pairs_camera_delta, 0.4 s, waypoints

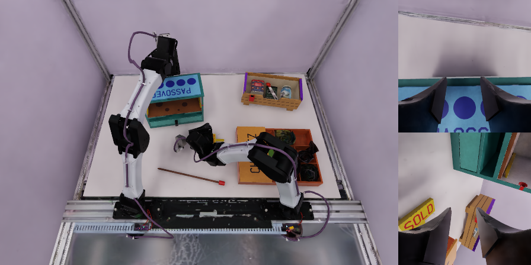R 35 -16 1017, -14 -52 84, -11 -84 -53, 42. L -137 -275 964, -9 -38 92, 99 -14 4, 53. Camera 954, -2 -49 -87

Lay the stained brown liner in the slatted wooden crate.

R: position x=-60 y=-32 z=-16 rotation rx=+14.6 ry=-3.0 rz=+4.4 grip=-1 | L: position x=+0 y=+0 z=+0 grip=+1
